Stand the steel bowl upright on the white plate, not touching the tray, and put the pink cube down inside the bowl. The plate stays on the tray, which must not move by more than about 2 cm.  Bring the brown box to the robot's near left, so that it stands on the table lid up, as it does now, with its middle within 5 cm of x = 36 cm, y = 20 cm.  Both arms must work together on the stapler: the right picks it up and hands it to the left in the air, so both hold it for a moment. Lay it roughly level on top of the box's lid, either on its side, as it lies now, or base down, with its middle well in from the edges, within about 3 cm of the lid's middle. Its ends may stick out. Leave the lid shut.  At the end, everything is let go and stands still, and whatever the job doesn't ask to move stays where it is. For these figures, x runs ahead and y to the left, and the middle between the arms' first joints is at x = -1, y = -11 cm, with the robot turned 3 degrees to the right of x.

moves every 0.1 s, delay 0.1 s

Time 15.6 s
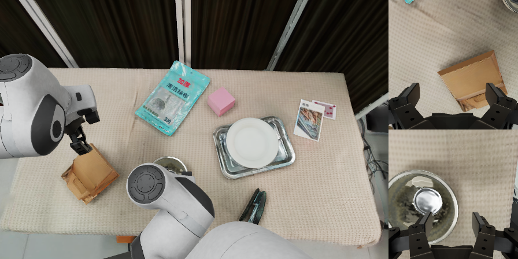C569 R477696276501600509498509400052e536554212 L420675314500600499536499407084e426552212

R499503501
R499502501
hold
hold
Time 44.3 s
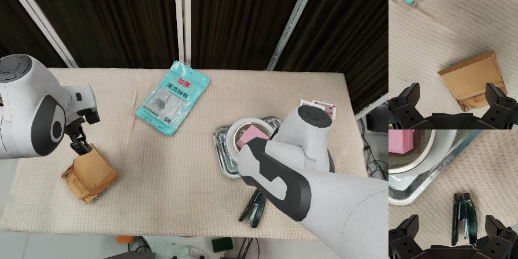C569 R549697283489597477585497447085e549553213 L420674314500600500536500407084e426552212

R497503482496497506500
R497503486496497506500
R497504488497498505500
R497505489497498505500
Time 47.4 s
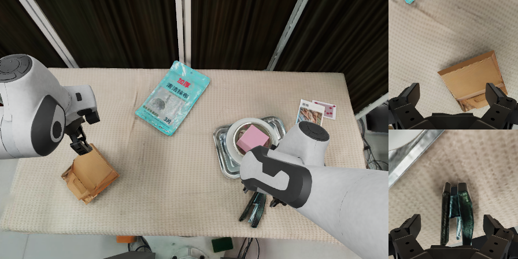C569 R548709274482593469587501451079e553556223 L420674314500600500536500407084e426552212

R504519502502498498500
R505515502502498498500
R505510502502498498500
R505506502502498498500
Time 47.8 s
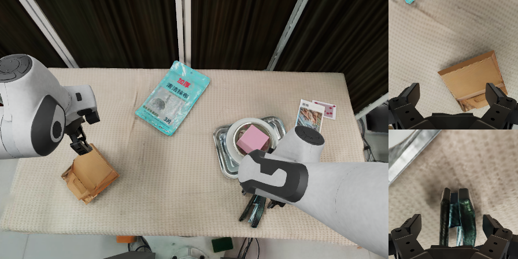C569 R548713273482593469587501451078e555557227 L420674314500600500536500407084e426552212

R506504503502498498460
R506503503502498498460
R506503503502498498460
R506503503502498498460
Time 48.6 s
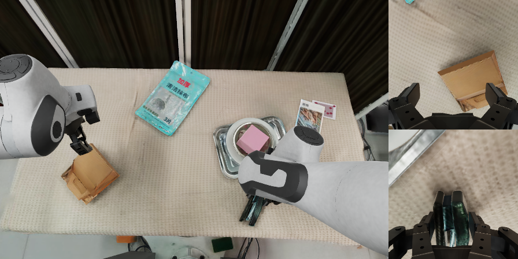C569 R548714274483594469588501453043e555557228 L420674314500600500536500407084e426552212

R502503500501500499460
R502503500
R502503500
R502503500
R502503500
R502492500
R502481500
R494468504500504499490
R485457506500508499490
R478451508500511499490
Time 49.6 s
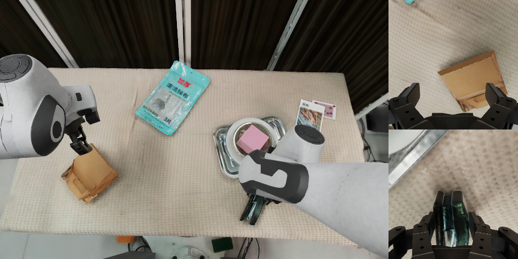C569 R549712275483594470588500452043e554556226 L420674314500600500536500407084e426552212

R467452510500512500490
R459456511500513500490
R454461511500514500490
R452465512499514500490
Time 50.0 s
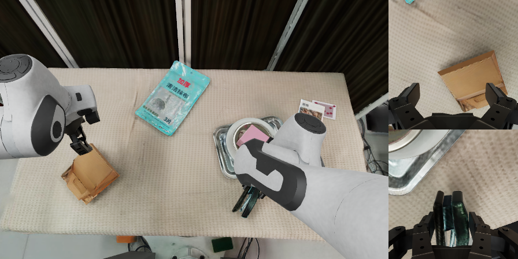C569 R542701279481594473582500443043e550554217 L420674314500600500536500407084e426552212

R451468512499515501490
R451470513498515501490
R450471514498515501490 L507496498501500498500
R449472514498515501490 L514492495502500495500
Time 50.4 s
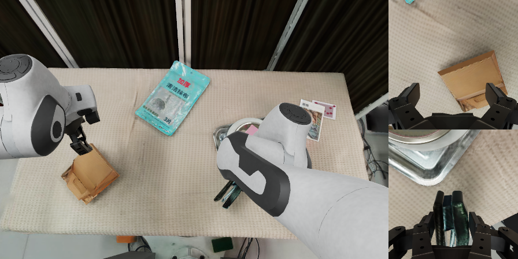C569 R528694285478595476573500432043e546553214 L420674314500600500536500407084e426552212

R449473514498515502490 L520488492503501493500
R448474514498514502490 L530485487504502491500
R448475514498514502490 L538484481505502490500
R447476514498514502490 L544485475505502489500
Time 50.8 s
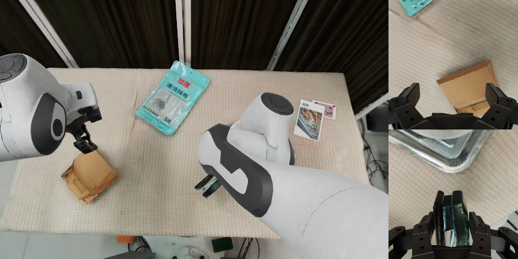C569 R517689290476595480564500424043e545553213 L426672315507600502536499407084e426552210

R446478514498515502490 L546487471505502488500
R446480515498515502490 L546489469505502488500
R446482517498515502490 L544491470506502488500
R446485518498514503490 L543493471506502488500
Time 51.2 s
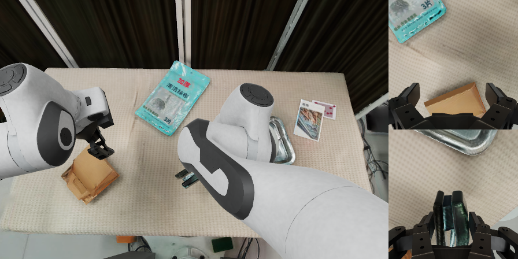C569 R502684296473595483553500415043e543554214 L441669309521598506535498406084e426552201

R449487517498514503490 L539495473506501489500
R453489515498512503490 L533497475506501490500
R459490512499511502490 L527498478505501491500
R467491508499508502490 L519498482504501493500
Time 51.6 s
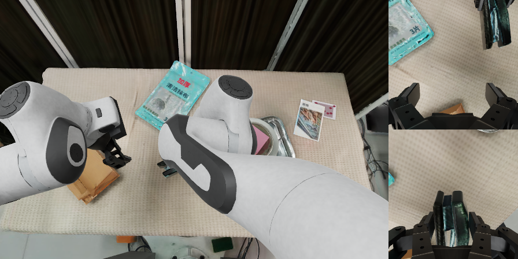C569 R492682301471595486544500410043e542554218 L452668305530595509534498406084e425553195

R472492506499507502490 L515500484504501494500
R476494505499506501490 L513501487504501495500
R478494504499505501490 L512502487503501495500
R479495504499505501490 L511503487503501496500
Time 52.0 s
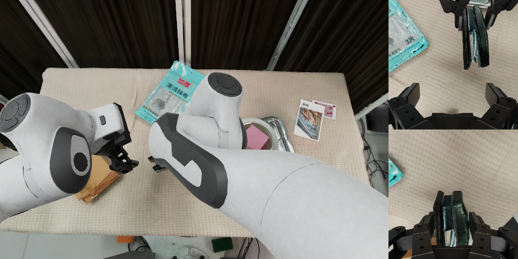C569 R486682303469594488538500407043e542555221 L457668302535593511533499406084e423553193

R480495503499504501490 L510502488503501496500
R480494503499504501490 L509502488503501496500
R480494503500504500490 L509502488503501496500
R482494502500503500490 L508501489502501496500
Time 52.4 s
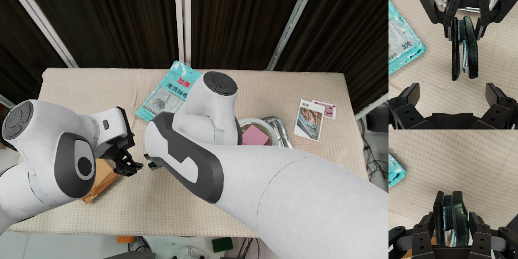C569 R483682305468594488535500406043e542556223 L459669301537592512533499406084e423553193

R485494500 L505500490502501497500
R488493499 L503500491
R490493499 L502499492
R490493498 L502499492
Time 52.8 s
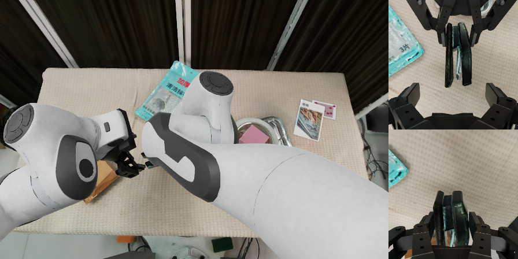C569 R481682305468594489533500406043e542556224 L460670301539591512533499406084e422553192

R491493498 L502499492
R494495498 L501499493
R498497498 L501499494
R501498498 L500499497
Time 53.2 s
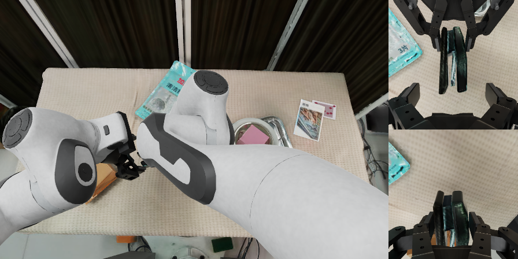C569 R478681305468594489533500405043e541556224 L461670299540591513532500405084e421554191

R503499498
R503499498
R503499498
R503499498
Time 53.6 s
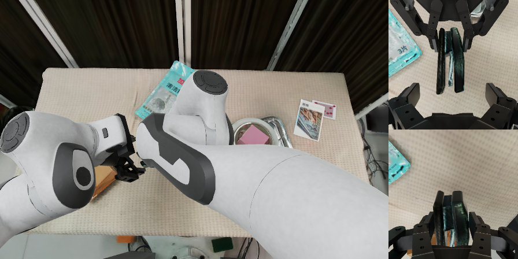C569 R478681305468594489533500405043e541556224 L461669298540590514532500405084e420554190

R503499498
R503499499
R503499499
R502499499
R502500499
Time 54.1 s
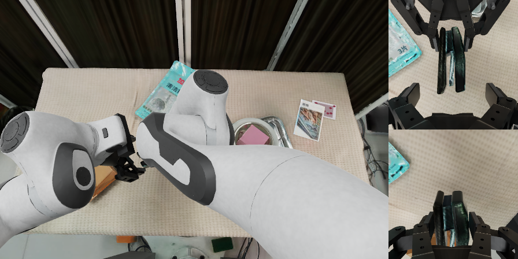C569 R479680305468594489533500405043e541556223 L461669298540590514532500405084e420554190

hold
hold
hold
hold
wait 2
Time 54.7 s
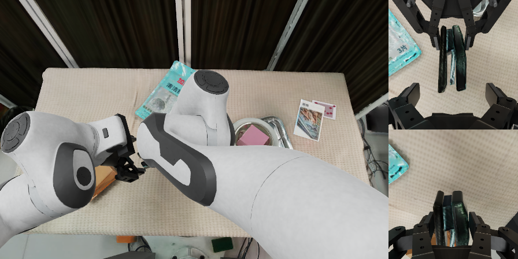C569 R479680305468594489532500405043e541556223 L461670298540591514532500405084e420554190

L501499502
hold
hold
hold
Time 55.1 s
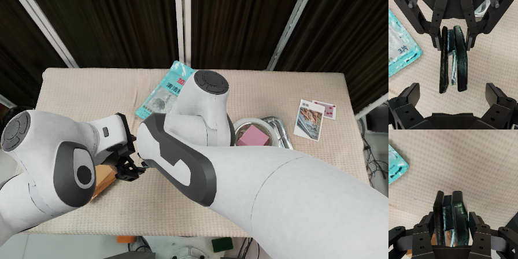C569 R479680305468594489532500405043e541556223 L461670299540591514532500405084e420554191

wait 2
L503506500
L506513501500499500500
L509520502500498500494
L511524502500498501494
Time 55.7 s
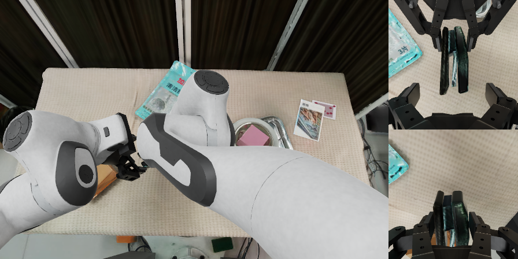C569 R479680305468594489532500405043e541556223 L462671299541590514533500406083e421553192

L509522501
L508520501
L506516501
L506512502
